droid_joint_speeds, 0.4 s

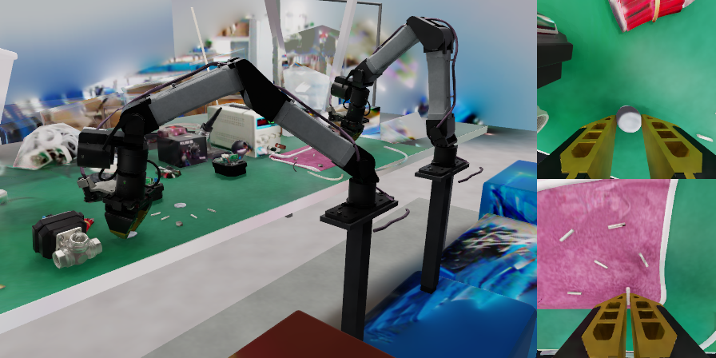R joints 3 98 58 -38 0 2, 334 -214 49, 21 1 -98, 1 -100 -1, 3. L joints 58 146 124 -60 7 26, 296 663 16, 18 7 -98, 51 -86 3, 31. Camera -520 1098 407, 65 -69 -30, -73 -68 0

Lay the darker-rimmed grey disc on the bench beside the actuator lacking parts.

[0.00, 0.00, 0.00, 0.00, 0.00, 0.00, 1.00, 0.00, -0.04, 0.00, 0.01, 0.00, 0.00, 0.73]
